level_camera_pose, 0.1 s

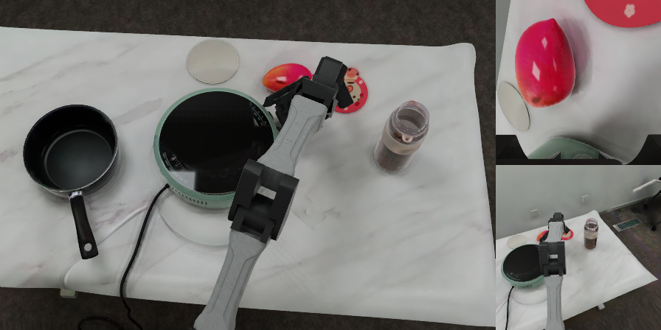R 48 1214 648, -30 83 46, 45 55 -70, 45. Camera 1257, 0 92 40, 100 0 0
R512803412470583546545555430045

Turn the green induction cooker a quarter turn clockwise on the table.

R512804412469583546545555430000
